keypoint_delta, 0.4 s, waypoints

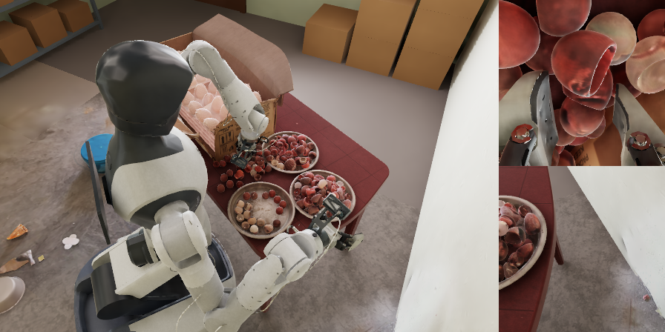R 279 836 518, 76 27 59, 60 3 -80, 126. L -27 1096 1023, -19 97 12, -88 -22 41, 37. Camera 1123, 0 75 66, 100 0 0

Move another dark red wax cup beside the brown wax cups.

L499504501523506488476495510
